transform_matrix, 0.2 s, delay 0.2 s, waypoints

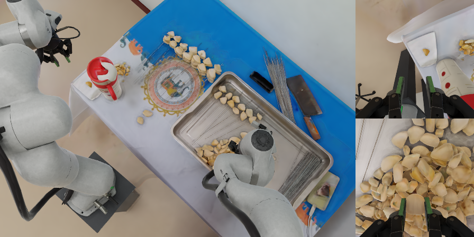R 445 -91 79, 2 1 -100, 13 -99 -1, 33. L 268 690 197, -8 -16 -98, 89 -46 0, 41. Camera 133 -17 1363, 20 17 -97, 64 -77 0
right matrix: 0.992 0.125 0.016 0.445 0.125 -0.992 0.014 -0.091 0.018 -0.012 -1.000 0.079; gripper: 0.033
left matrix: 0.456 0.886 -0.082 0.268 0.872 -0.463 -0.156 0.690 -0.177 -0.001 -0.984 0.197; gripper: 0.041

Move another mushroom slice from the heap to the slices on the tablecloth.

right matrix: 0.992 0.123 -0.002 0.438 0.123 -0.992 -0.002 -0.096 -0.003 0.001 -1.000 0.089
left matrix: 0.455 0.886 -0.087 0.268 0.872 -0.463 -0.160 0.690 -0.182 -0.003 -0.983 0.197
